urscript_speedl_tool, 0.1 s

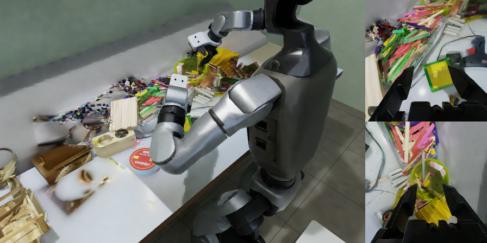R 55 464 856, -47 86 19, -46 -43 78, 49. L -23 516 643, -4 70 71, 98 16 -10, 67. Camera 608, 0 67 75, 100 0 0

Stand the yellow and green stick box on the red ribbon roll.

speedl(in_tool([0.000, 0.000, 0.000, 0.00, 0.00, 0.00]), a=5) # right
rq_move(101) # right
speedl(in_tool([-0.030, 0.020, 0.007, 0.11, -0.07, -0.32]), a=5) # left
rq_move(1) # left
